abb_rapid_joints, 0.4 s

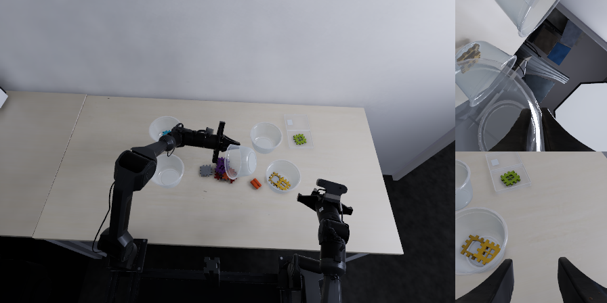R joints -9 42 -29 -1 35 2, 226 -340 217, 74 -13 -66, -17 -99 0, 36. L joints -18 129 -85 -95 65 -2, 412 -44 165, 8 -97 -22, 65 -11 75, 7. Camera -129 -45 1052, 50 3 -87, 10 -99 2
T_ROB_R: MoveAbsJ [-9.2,41.6,-29.1,-0.9,34.7,1.5], vmax, fine, tool0;
T_ROB_R: g_MoveTo 36.3;
T_ROB_L: MoveAbsJ [-18.2,129.4,-84.6,-95.1,64.8,-2.4], vmax, fine, tool0;
T_ROB_L: g_MoveTo 7.0;

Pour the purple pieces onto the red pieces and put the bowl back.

T_ROB_R: g_MoveTo 36.8;
T_ROB_L: MoveAbsJ [-18.2,130.4,-84.0,-95.6,65.9,-2.1], vmax, fine, tool0;
T_ROB_L: g_MoveTo 3.4;
